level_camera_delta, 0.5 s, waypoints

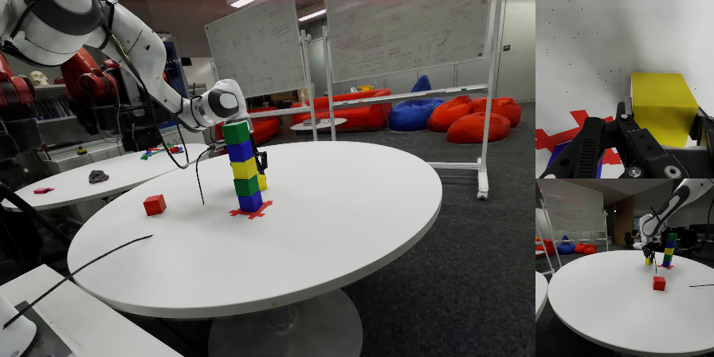R -90 291 828, 13 97 -20, 81 1 58, 50. Camera 319, -6 32 94, 98 17 0

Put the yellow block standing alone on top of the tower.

R500374497500500500460
